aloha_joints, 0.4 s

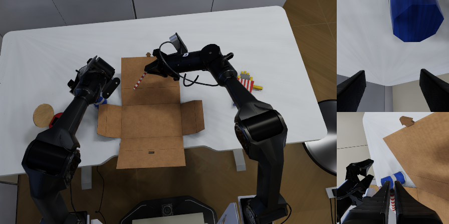R joints 15 123 -99 70 55 -2, 463 18 133, 21 85 -49, -18 -46 -87, 6. L joints -20 114 -95 37 66 94, 460 248 106, 37 50 -79, -80 60 0, 70. Camera 31 -22 854, 36 -2 -93, -7 -100 -1
[-0.356, 1.997, -1.666, 0.638, 1.159, 1.633, 0.71, 0.267, 2.153, -1.726, 1.213, 0.967, -0.043, 0.06]

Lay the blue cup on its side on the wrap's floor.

[-0.464, 1.903, -1.499, 0.797, 1.130, 1.403, 0.66, 0.264, 2.124, -1.818, 1.139, 1.020, 0.089, 0.00]
